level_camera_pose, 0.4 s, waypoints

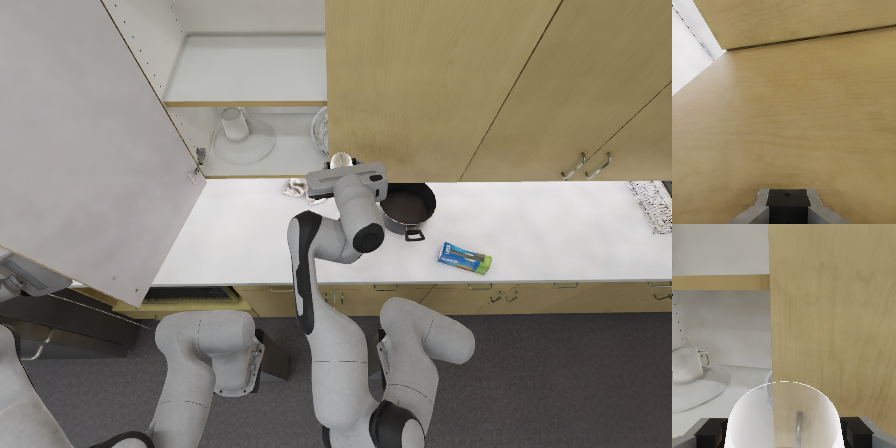R 18 666 545, -18 30 94, 98 -1 19, 61. L -590 660 283, 79 22 57, 21 -97 9, 0. Camera 1230, 0 88 48, 100 -1 0
R505666386482530594598499519061 L352665321579522557521403509000

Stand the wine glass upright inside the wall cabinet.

R467662404487528595599500513056 L352665321579522557521403510000
